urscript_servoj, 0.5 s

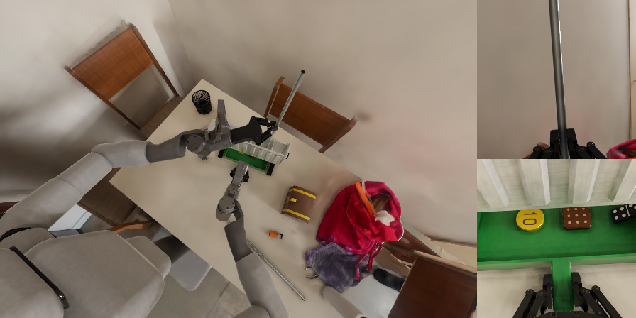R joints 45 36 -83 -95 80 11 -46, 518 -68 19, 77 21 -61, 26 -96 0, 20. L joints -54 17 62 -78 -53 -11 5, 614 -108 371, 67 -68 30, -71 -70 0, 8. Camera 353 -161 871, 22 16 -96, 58 -81 0
servoj([0.7915, 0.6210, -1.4518, -1.6559, 1.3895, 0.1904, -0.8074]) # right
rq_move(185) # right
servoj([-0.9458, 0.3052, 1.0854, -1.3697, -0.9176, -0.1959, 0.0822]) # left
rq_move(225) # left

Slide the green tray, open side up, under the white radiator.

servoj([0.7902, 0.6217, -1.4529, -1.6560, 1.3917, 0.1932, -0.8093]) # right
rq_move(201) # right
servoj([-1.0494, 0.3109, 1.0247, -1.4465, -0.9794, -0.0520, 0.1187]) # left
rq_move(255) # left
